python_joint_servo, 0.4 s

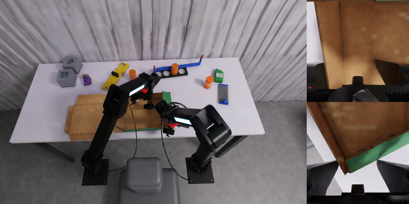R joints 34 94 39 -24 16 139, 254 -134 70, 32 -13 -94, 90 -25 35, 75. L joints -33 148 115 -58 -1 -125, 407 -7 15, 1 0 -100, -100 -4 -1, 73. Camera -159 -43 1004, 50 1 -87, -1 -100 -2
right.servo_j([0.590, 1.642, 0.682, -0.421, 0.284, 2.431])
right.gripper.move(0.075)
left.servo_j([-0.576, 2.588, 2.006, -1.010, -0.024, -2.180])
left.gripper.move(0.073)

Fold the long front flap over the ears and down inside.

right.servo_j([0.620, 1.667, 0.708, -0.409, 0.218, 2.356])
right.gripper.move(0.072)
left.servo_j([-0.582, 2.606, 1.996, -0.993, -0.022, -2.182])
left.gripper.move(0.071)
